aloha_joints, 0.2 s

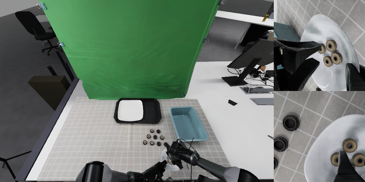R joints 47 75 -41 -10 64 117, 147 -187 92, 6 -15 -99, -90 -43 1, 29. L joints -88 101 -50 95 22 -26, 106 -123 82, 40 -63 -67, -37 55 -75, 3. Camera -48 33 923, 69 1 -72, 0 -100 -2
[-1.533, 1.770, -0.875, 1.664, 0.377, -0.453, 0.03, 0.818, 1.306, -0.708, -0.174, 1.111, 2.048, 0.29]

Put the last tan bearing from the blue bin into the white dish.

[-1.533, 1.770, -0.875, 1.664, 0.377, -0.453, 0.00, 0.809, 1.308, -0.714, -0.175, 1.115, 2.040, 0.28]
